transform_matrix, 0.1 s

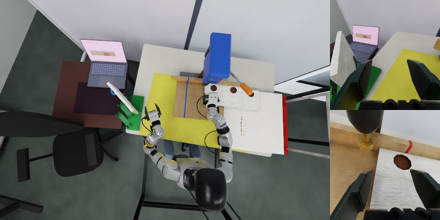R 474 -78 146, 88 -3 -47, 8 -97 23, 60. L 335 296 210, 87 43 -25, 43 -90 -7, 55. Camera 234 196 884, 13 2 -99, 12 -99 0
right matrix: 0.467 0.084 0.880 0.474 0.240 -0.970 -0.035 -0.078 0.851 0.228 -0.473 0.146; gripper: 0.060
left matrix: 0.259 0.425 0.867 0.335 0.045 -0.902 0.429 0.296 0.965 -0.072 -0.253 0.210; gripper: 0.055

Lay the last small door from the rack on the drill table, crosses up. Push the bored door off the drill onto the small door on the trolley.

right matrix: 0.473 0.074 0.878 0.480 0.235 -0.971 -0.045 -0.073 0.849 0.228 -0.476 0.143
left matrix: 0.274 0.499 0.822 0.324 0.080 -0.864 0.497 0.327 0.958 -0.071 -0.276 0.208; gripper: 0.050
